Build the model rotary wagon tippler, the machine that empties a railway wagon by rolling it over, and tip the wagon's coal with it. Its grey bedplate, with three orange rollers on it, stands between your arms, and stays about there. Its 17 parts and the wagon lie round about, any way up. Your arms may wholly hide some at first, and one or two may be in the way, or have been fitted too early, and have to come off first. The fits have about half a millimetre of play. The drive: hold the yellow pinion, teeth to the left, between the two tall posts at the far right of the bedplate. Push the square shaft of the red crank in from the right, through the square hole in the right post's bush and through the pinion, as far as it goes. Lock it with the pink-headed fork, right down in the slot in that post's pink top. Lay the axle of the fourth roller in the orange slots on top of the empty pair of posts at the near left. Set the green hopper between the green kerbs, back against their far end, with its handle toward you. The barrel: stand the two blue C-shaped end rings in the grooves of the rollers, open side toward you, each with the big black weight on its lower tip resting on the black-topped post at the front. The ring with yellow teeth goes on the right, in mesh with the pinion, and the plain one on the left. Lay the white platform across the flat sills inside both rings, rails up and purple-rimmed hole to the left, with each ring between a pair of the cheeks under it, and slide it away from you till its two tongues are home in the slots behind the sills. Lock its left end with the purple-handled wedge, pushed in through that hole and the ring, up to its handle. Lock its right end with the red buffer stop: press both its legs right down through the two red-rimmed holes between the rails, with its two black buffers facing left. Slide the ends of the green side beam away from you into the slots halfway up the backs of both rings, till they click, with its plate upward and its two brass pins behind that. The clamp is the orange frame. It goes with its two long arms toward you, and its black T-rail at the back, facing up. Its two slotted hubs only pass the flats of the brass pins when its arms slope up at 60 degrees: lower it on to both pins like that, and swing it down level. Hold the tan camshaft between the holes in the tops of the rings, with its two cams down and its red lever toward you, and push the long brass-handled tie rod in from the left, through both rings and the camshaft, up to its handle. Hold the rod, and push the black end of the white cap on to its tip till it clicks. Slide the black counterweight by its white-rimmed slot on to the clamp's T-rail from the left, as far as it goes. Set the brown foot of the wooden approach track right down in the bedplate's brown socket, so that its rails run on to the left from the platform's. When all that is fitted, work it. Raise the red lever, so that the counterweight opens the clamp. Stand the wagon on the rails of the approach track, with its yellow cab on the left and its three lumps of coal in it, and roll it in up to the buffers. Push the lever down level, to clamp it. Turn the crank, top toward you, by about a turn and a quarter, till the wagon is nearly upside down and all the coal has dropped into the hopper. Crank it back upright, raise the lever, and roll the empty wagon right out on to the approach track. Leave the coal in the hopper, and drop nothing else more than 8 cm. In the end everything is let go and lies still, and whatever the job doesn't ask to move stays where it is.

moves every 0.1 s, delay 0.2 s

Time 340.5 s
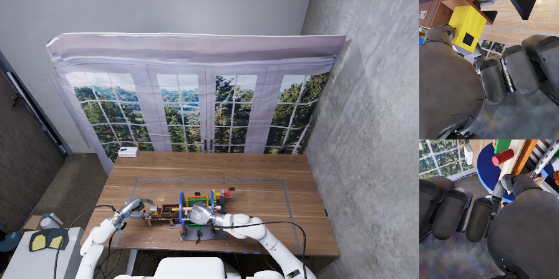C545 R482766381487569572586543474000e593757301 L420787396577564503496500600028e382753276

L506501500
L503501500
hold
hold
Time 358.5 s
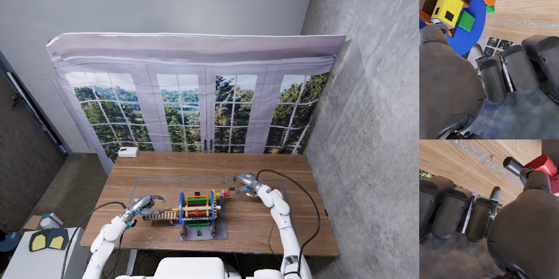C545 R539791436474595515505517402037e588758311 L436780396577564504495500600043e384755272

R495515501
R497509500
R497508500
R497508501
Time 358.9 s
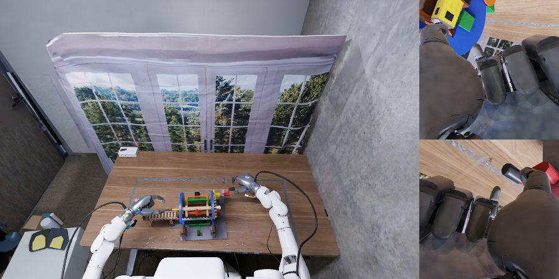C545 R538795437474595515504517402037e587759311 L436780396577564504495500600043e384755272

R496510501
R498506500
R498506500
R498507501
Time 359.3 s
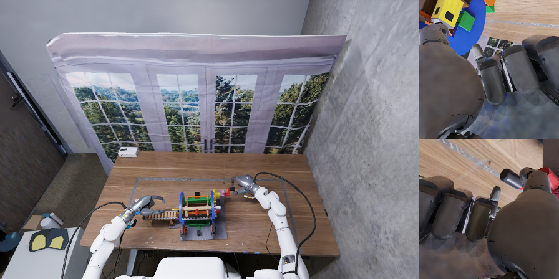C545 R537798437474595515504517402037e586759312 L436780396577564504495500600043e384755272

R497509500
R497507500
R498504500500500500461
R499502500500500500461
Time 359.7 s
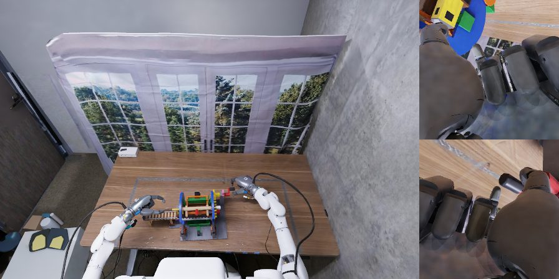C545 R536800438474595515504517402037e586759312 L436780396577564504495500600043e384755272

R500502499500500500487
R500502499500500500487
R500502499500500500487
hold
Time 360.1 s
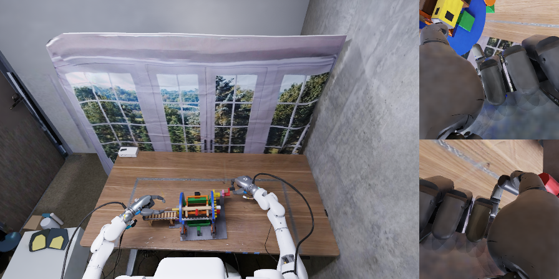C545 R536801438473595516504517402015e585760312 L436780396577564504495500600043e384755272

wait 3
R500496498
R500491497
R500488495
R500487493
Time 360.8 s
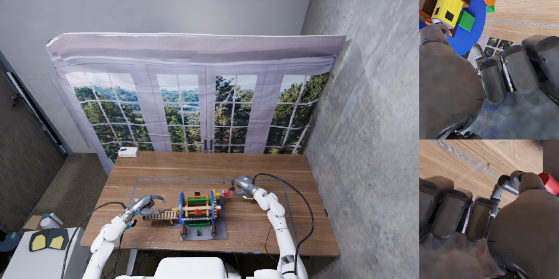C545 R536800438473595516504517402015e585760312 L436780396577564504495500600043e384755272

R500489492
R500491491
R500492490
R500493489
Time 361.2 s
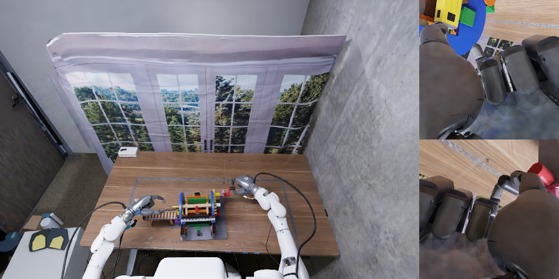C545 R536796435473595516504517402015e587760309 L436780396577564504495500600043e384755272

R500495488
R500496487
R500498487
R500499487
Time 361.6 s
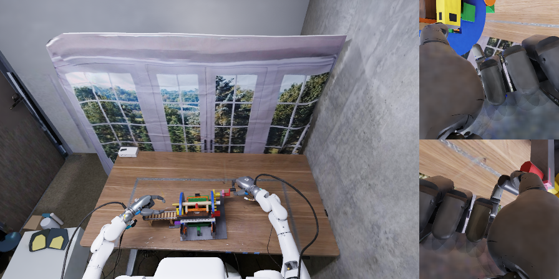C545 R536793431473595516504517402015e588760306 L436780396577564504495500600043e384755272

R500501488
R500502488
R500503490
R500503491
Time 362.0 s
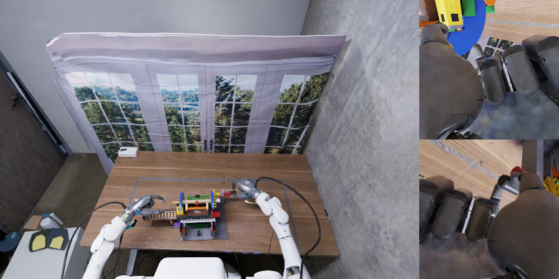C545 R536794427473595516504517402015e589761301 L436780396577564504495500600043e384755272

R500503493
R500503494
R500503495
R500503495
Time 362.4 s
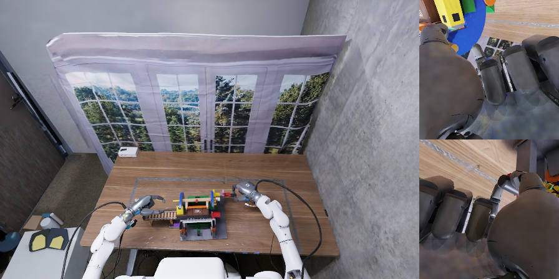C545 R537795423473595515504517402015e589761298 L436780396577564504495500600043e384755272

R500504496
R500505496
R500506496
R500507496
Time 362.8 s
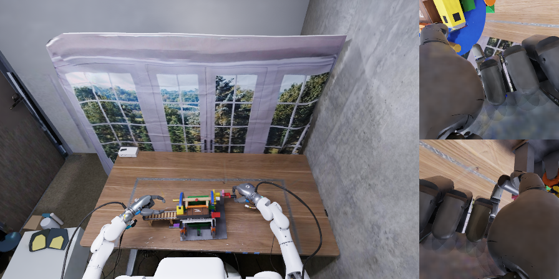C545 R537797422473595516503517402015e589762296 L436780396577564504495500600043e384755272

R500508496
R500509497
R500511498
R500511498
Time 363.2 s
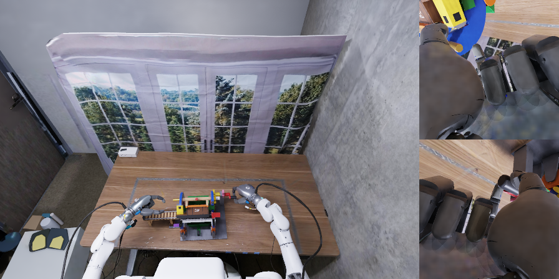C545 R537798421473595516504518402015e589762295 L436780396577564504495500600043e384755272

R500508499
R500504500
R500503500
hold
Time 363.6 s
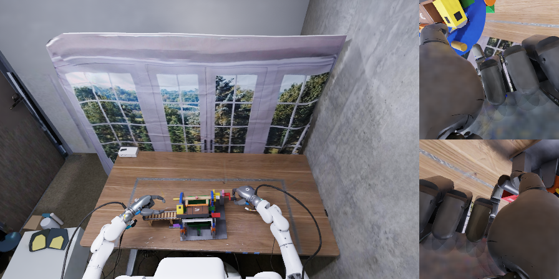C545 R537801421473595516504518402015e589762295 L436780396577564504495500600043e384755272

hold
hold
hold
hold
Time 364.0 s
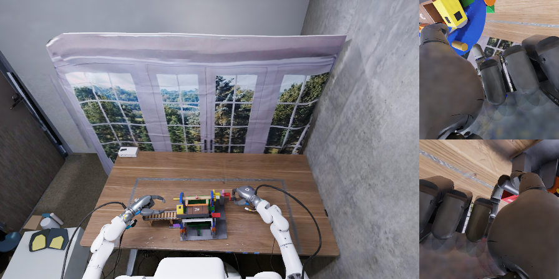C545 R537802421473595516504517402015e589762295 L436780396577564504495500600043e384755272

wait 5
R500504500
R499508500500499500490
R499511502
R500512503
R499511505
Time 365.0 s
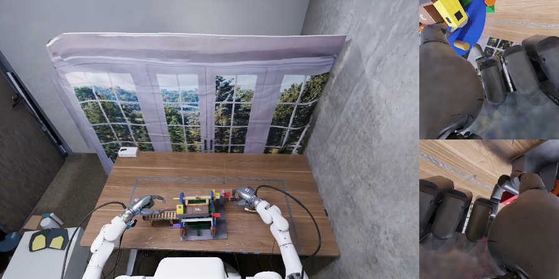C545 R537804421473595516504518402015e589762296 L436780396577564504495500600043e384755272

R499511506
R499510509
R499508510
R499506511
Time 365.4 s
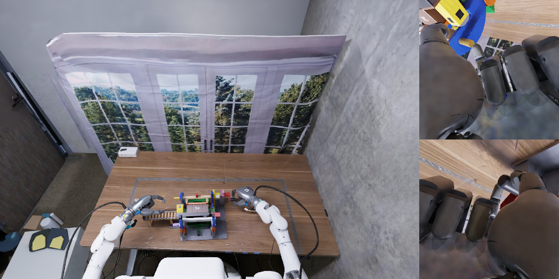C545 R537808424473595516505518402015e588762299 L436780396577564504495500600043e384755272

R499504512
R499502512
R499500513
R499498512
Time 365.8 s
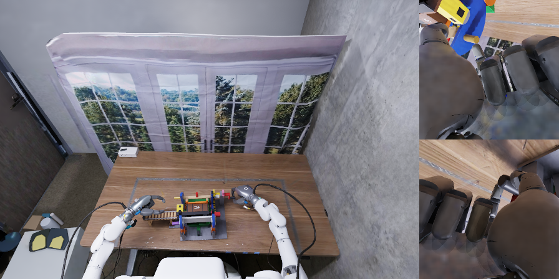C545 R536810428473595515505517402015e586762303 L436780396577564504495500600043e384755272

R499497512
R499496510
R499495509
R499494507
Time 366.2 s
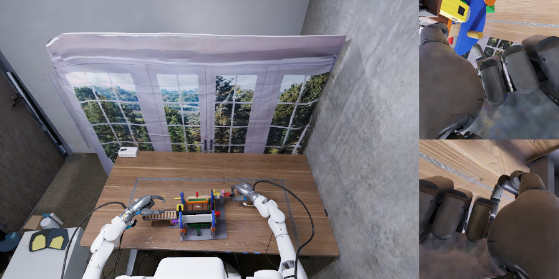C545 R536810432473595515505517402015e585761308 L436780396577564504495500600043e384755272

R499494506
R499493506
R499492507
R499491506
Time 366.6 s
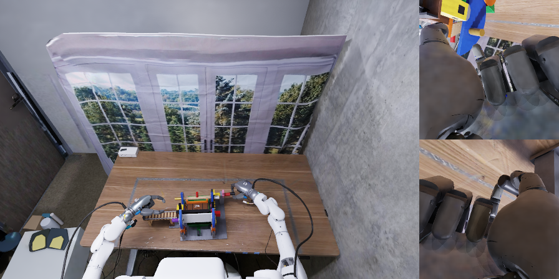C545 R536808435474595515505517402015e585761310 L436780396577564504495500600043e384755272

R499490506
R500489506
R499487507
R499485506
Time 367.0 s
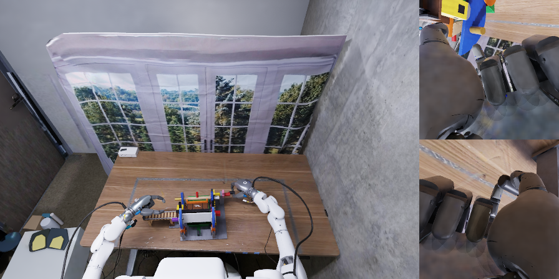C545 R536808436474596514505516401015e585760311 L436780396577564504495500600043e384755272

R499484505
R499481505
R499477504
R499474503
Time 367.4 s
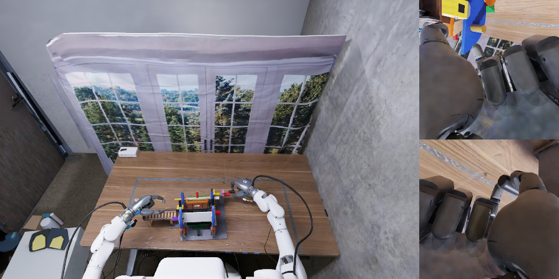C545 R536806436474596513505515401015e585760312 L436780396577564504495500600043e384755272

R498477499
R498483495
R499485493
R499488491
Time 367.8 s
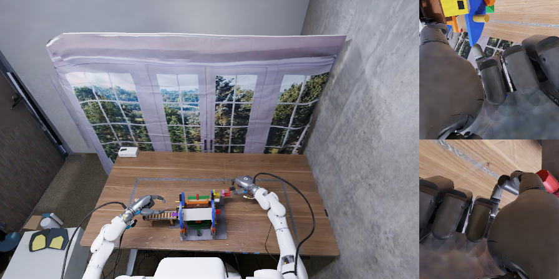C545 R536799437474595515504517401015e586760311 L436780396577564504495500600043e384755272

R499489490
R499492489
R499495490
R499496491
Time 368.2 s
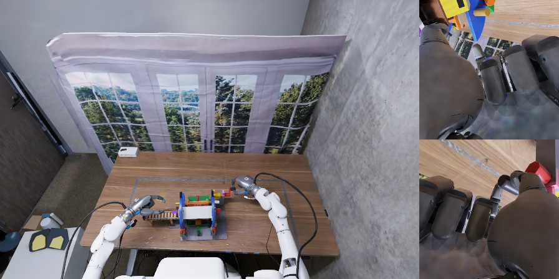C545 R536795434473595515504517402015e587760309 L436780396577564504495500600043e384755272

R499498491
R499499491
R499500490
R499501492
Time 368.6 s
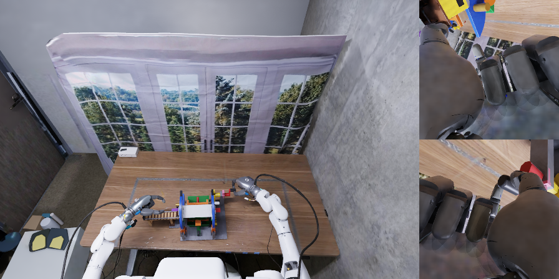C545 R537793431473595516504517402015e588760306 L436780396577564504495500600043e384755272

R498501495
R498501497
R498501497
R498501497
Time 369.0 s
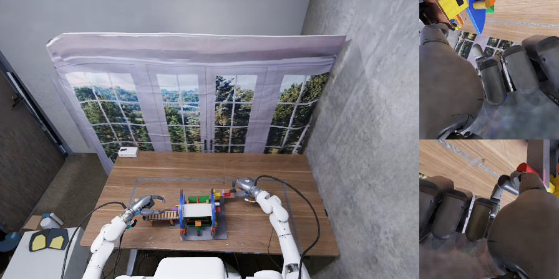C545 R537793430473595516504518402015e588761304 L436780396577564504495500600043e384755272

R498501497
R498501498
R499501498
R499501498
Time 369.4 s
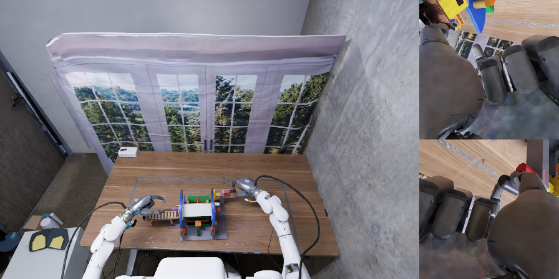C545 R537793429473595516504518402015e588761304 L436780396577564504495500600043e384755272

hold
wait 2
R500500503
R501499506499501500490
R500501510
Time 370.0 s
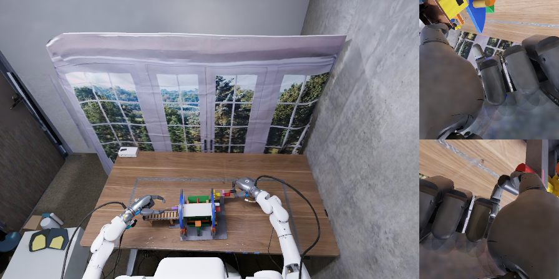C545 R537793429473595516505517402015e588761304 L436780396577564504495500600043e384755272

R500502513
R500504513
R500506513
R500509511
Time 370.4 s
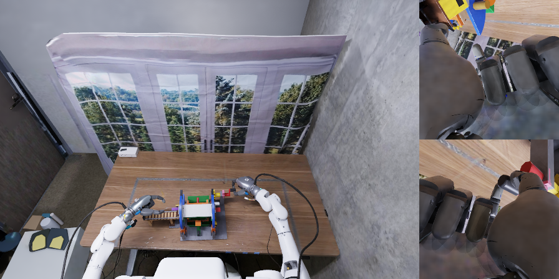C545 R536794432473595515504516401015e587760307 L436780396577564504495500600043e384755272

R500510510
R500512508
R500513506
R501513504
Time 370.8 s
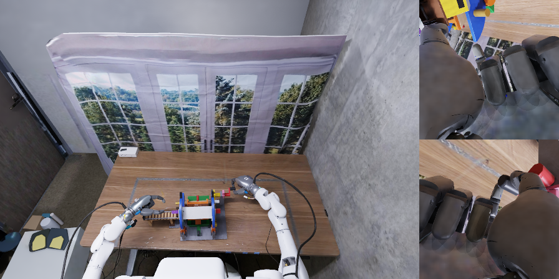C545 R536797436473595515504517402015e586760310 L436780396577564504495500600043e384755272

R501513502
R501512500
R501511499
R501511498
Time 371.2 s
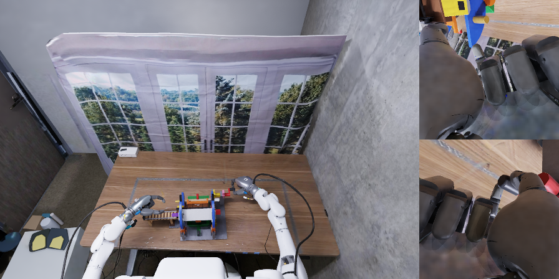C545 R536801437473595516504517402015e585760311 L436780396577564504495500600043e384755272

R501511497
R501510496
R501509495
R501507495
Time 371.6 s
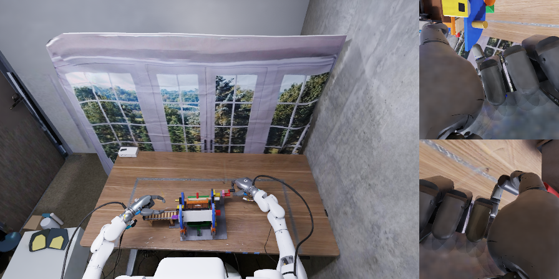C545 R536804437473595515504517402015e585760311 L436780396577564504495500600043e384755272

R501506495
R501504496
R501502497
R501501497
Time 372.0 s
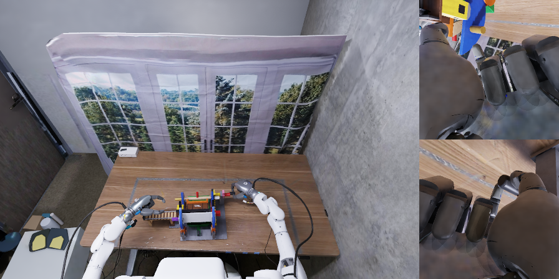C545 R536808434474595514504516401015e585761309 L436780396577564504495500600043e384755272

R501501496
R501502493
R501502492
R501501490
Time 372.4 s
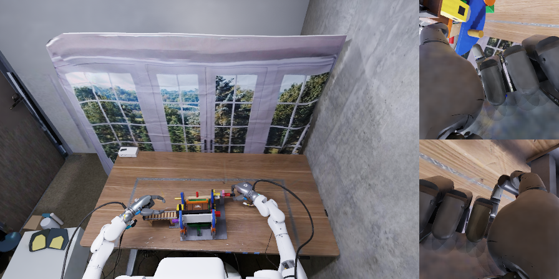C545 R536810432473595514504516401015e585762307 L436780396577564504495500600043e384755272

R502500489
R502498488
R502497488
R501495489
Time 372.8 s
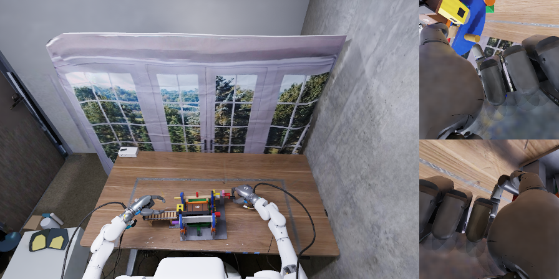C545 R536810427473595515504516401015e586762303 L436780396577564504495500600043e384755272

R501494490
R501492490
R502491491
R501490492
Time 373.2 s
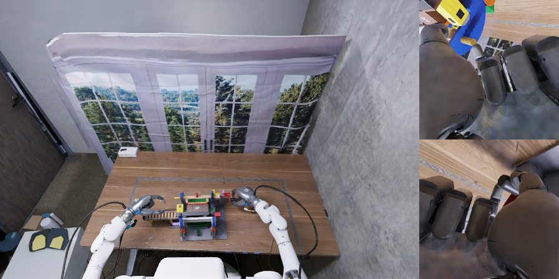C545 R537808423473595515504517401015e587763298 L436780396577564504495500600043e384755272

R501489493
R501489495
R501489497
R501490498
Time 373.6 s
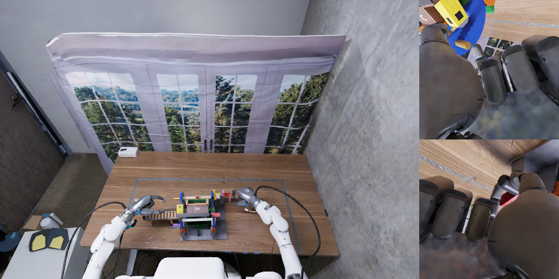C545 R537804420473595515503517401015e589762295 L436780396577564504495500600043e384755272

R501490499
R501491500
R501491501
R500490503
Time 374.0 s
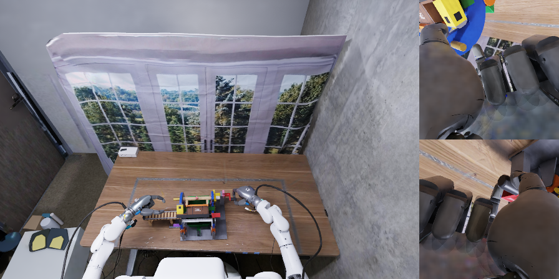C545 R537800420473595515503516401015e589762294 L436780396577564504495500600043e384755272

R500489504
R500488506
R500487507
R500486508
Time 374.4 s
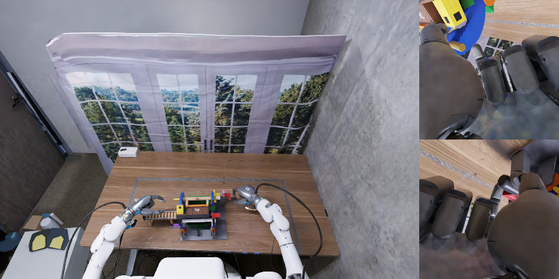C545 R537799420474596514504515401015e589762295 L436780396577564504495500600043e384755272

R500486509
R500486510
R500486512
R500487513
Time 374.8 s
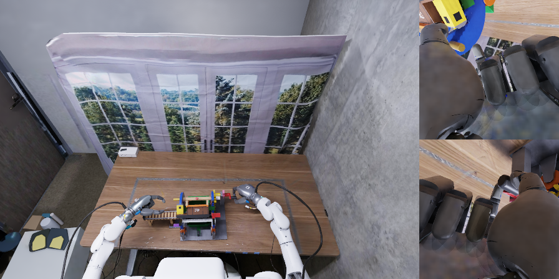C545 R537797421474596513504515401015e590761297 L436780396577564504495500600043e384755272

R499489514
R499491515
R499493516
R499496516
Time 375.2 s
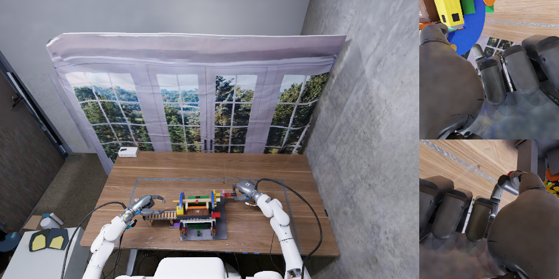C545 R537794425474596514504516401015e589761300 L436780396577564504495500600043e384755272

R499498516
R499500515
R499502515
R499504514
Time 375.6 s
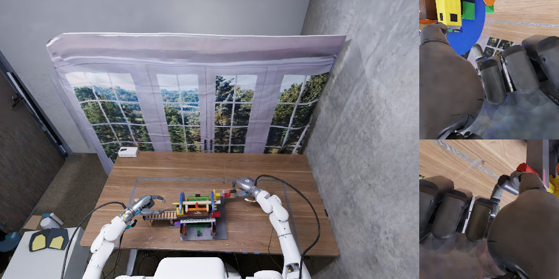C545 R537793430474595515504516401015e588760305 L436780396577564504495500600043e384755272

R499506513
R499508511
R499509510
R499506506
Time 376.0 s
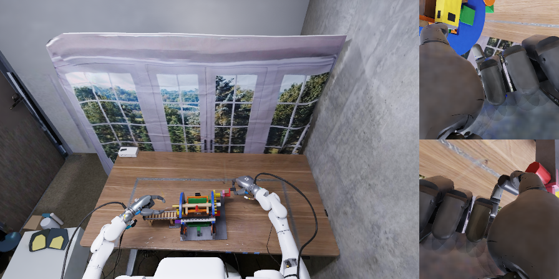C545 R537796434474595515504516401015e587760309 L436780396577564504495500600043e384755272

R499505504
R499506504
R499507504
R499505503
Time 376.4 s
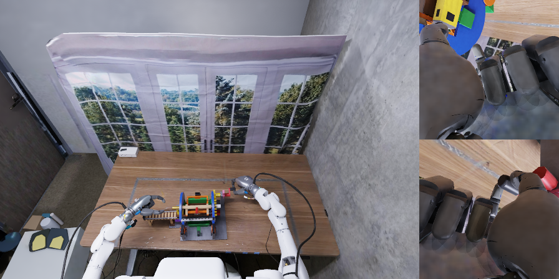C545 R537799436474595515504516401015e586760311 L436780396577564504495500600043e384755272

R499505502
R499505502
R499506502
R499503502
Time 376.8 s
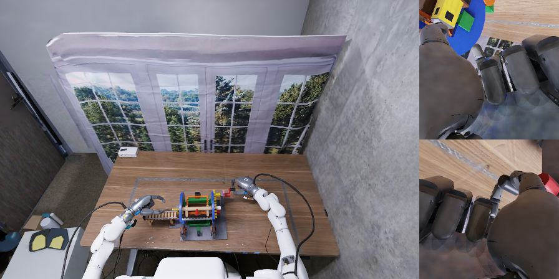C545 R537801437474595515504516401015e586760311 L436780396577564504495500600043e384755272

hold
hold
hold
hold
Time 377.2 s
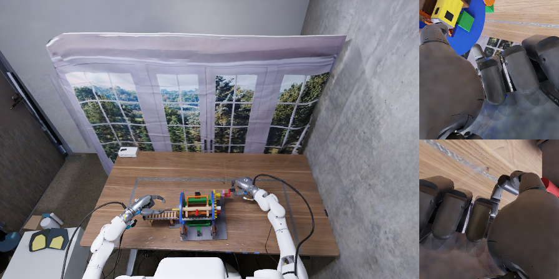C545 R536803437474595515504516401015e585760311 L436780396577564504495500600043e384755272

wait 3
R500499501501500500527
R500499501501500500527
R500499501500500500520
R503498502
R503498503
R503498502
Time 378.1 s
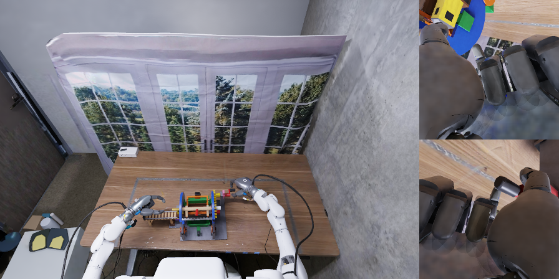C545 R535803436474595514505516401037e585760312 L436780396577564504495500600043e384755272

R502498502
R501499501
hold
hold
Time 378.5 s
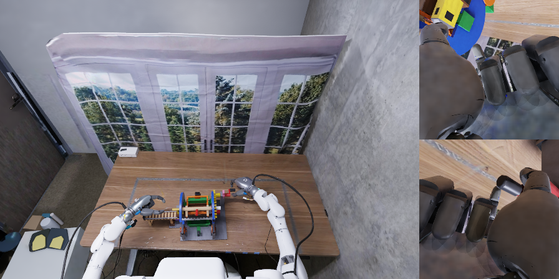C545 R536803437474595515504516401037e585760312 L436780396577564504495500600043e384755272

hold
R505485498 L513503501
R509471495 L527505501500501500500
R507476497 L523503500
R503477497 L519501501
R501472495500499500500 L520502503
R502463496 L525502501
